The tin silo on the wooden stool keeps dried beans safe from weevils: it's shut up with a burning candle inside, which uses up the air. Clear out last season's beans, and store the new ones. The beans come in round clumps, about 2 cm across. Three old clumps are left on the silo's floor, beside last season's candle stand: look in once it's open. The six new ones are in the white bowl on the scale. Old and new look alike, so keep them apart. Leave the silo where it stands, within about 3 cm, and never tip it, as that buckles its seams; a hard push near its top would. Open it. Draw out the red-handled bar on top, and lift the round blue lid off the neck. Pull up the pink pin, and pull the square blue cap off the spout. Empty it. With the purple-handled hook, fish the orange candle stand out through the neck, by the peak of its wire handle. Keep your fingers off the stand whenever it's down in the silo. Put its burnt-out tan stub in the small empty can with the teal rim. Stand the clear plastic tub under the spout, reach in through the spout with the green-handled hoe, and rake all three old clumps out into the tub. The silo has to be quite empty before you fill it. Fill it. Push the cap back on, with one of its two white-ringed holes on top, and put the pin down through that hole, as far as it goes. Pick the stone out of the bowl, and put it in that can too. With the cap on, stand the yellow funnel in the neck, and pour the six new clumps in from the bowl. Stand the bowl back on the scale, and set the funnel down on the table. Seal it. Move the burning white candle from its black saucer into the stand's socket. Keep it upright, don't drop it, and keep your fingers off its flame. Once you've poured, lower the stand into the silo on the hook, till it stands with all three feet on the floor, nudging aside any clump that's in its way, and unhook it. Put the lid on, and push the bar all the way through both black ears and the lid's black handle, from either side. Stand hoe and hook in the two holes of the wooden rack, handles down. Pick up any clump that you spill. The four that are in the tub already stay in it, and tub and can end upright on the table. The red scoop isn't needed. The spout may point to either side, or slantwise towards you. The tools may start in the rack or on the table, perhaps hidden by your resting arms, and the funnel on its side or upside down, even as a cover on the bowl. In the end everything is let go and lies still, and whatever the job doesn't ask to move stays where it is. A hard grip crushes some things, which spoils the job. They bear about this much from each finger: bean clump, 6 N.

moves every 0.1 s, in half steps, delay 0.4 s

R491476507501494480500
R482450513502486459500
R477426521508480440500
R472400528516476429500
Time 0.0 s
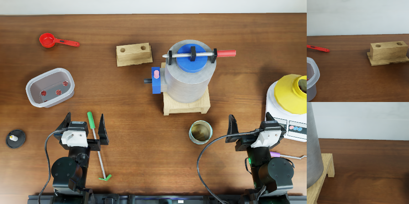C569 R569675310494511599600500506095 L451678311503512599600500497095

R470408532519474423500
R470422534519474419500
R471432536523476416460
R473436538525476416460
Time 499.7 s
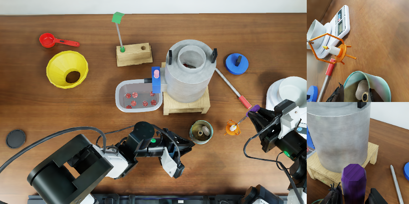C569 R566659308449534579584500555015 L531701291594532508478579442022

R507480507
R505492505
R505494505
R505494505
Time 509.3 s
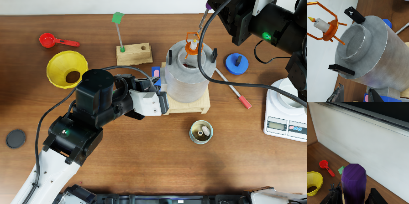C569 R529596344433523571573500569015 L504643320570540559522566428022

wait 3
R497502505496500499490
R495504507493500495490
R491508509491500493490
R489510510491500491490
R489508510491502491490
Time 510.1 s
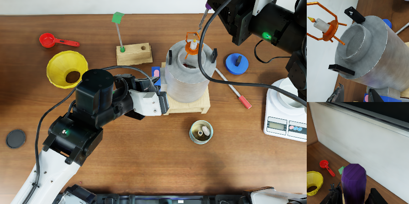C569 R529595345433523570572500569015 L504643320570540559522566428022

R491508511492502489490
R487508510492502489490
R485510510492502489490
R489510508495502491490
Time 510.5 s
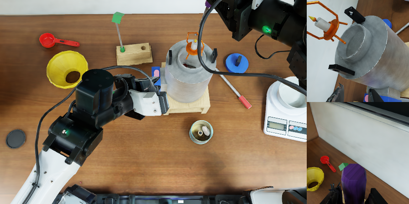C569 R529596346433529569572502569015 L504643320570540559522566428022

R493508505497502494490
R494508501
R494508497
R494514497
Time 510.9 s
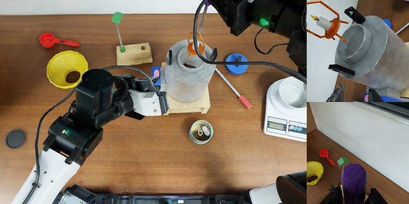C569 R528596348435535568572501569015 L504643320570540559522566428022

R494520497
R494528497
R495536493
R496528486
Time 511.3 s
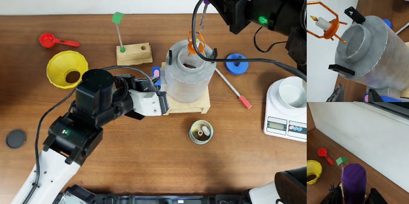C569 R528596349435535568573500569015 L504643320570540559522566428022

R497518480
R497510478
R497514478
R496520482
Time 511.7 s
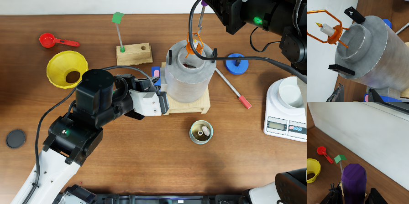C569 R528601351436536567573501569015 L504643320570540559522566428022

R496520484
R496516484
R496512484
R496510484
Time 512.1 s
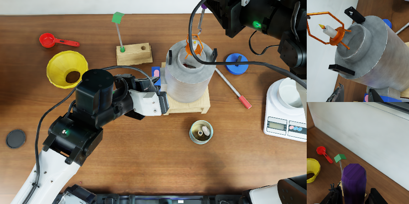C569 R528602350435535568573500569015 L504643320570540559522566428022

R496508484
R496508484
R496508484
R496508484
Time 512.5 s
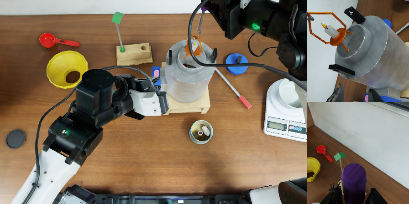C569 R528603350435535568573501569015 L504643320570540559522566428022

R496508484
R496508484
R496504488
R499504494
R500504498
R500506500
R500506500
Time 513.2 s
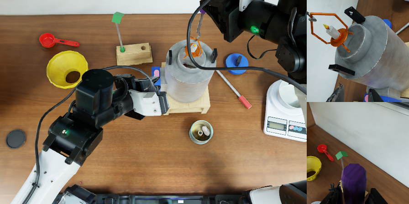C569 R527603348435536567572501569015 L504643320570540559522566428022

R500506500
R500504500
hold
hold
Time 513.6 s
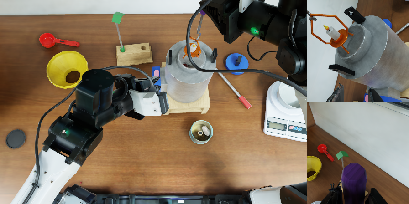C569 R527603348435536568572500569015 L504643320570540559522566428022

hold
R500494498
R501486496502500502490
R503478495
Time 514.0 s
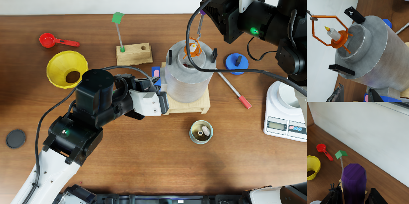C569 R527604348436536568573500568015 L504643320570540559522566428022

R503470494505500503490
R505462493507500505490
R505462495507500505490
R505462495505500507490
R505460493505498507490
R503470494503498506490
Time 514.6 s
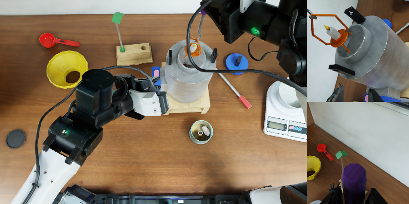C569 R527602348436535568573500568015 L504643320570540559522566428022

R502480498
R502488502
R502490502
R502490502
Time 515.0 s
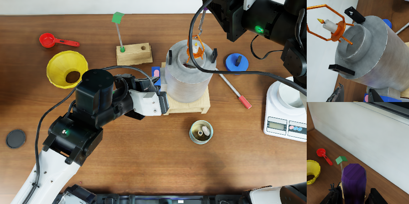C569 R528598347435532569573498569015 L504643320570540559522566428022

R502492502
R502492502
R500492502
R500492502
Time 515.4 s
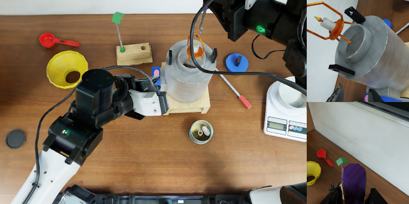C569 R528597346435532569573498569015 L504643320570540559522566428022

R502492502
R502492502
R502492502
R502492502
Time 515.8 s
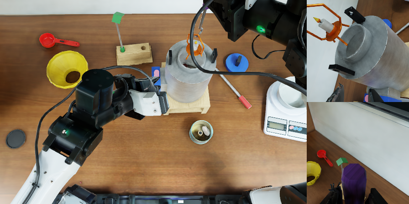C569 R528597346435532569573498569015 L504643320570540559522566428022

R500492502
R503492504
R501498506
R501502508
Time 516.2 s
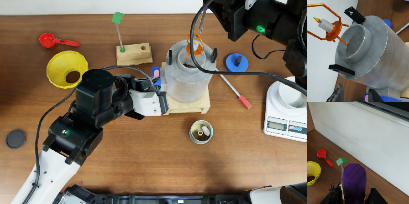C569 R527597346435532569572498569015 L504643320570540559522566428022

R501504508
R501504508
R501504508
R501504508
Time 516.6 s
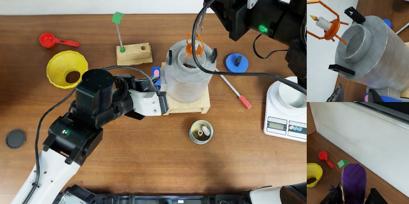C569 R528596346434531569572498569015 L504643320570540559522566428022

R501504508
R501504508
R501506508
R501504504
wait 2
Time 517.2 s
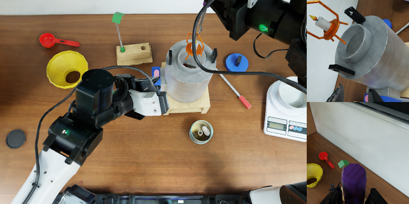C569 R528596346434531569572499569015 L504643320570540559522566428022

hold
R499502504498500498490
R497504506495500497490
R493506509495500495490
R491506511495500493490
R493504507499500494490
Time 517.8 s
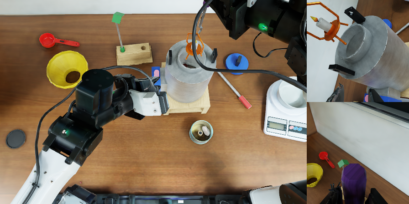C569 R528596346434532569572500569015 L504643320570540559522566428022

R497502506
hold
hold
R498508502
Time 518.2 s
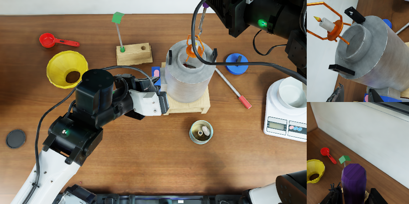C569 R527597348435535567572502569015 L504643320570540559522566428022

R498514502
R500522500
R501524494
R502514488
R502508484
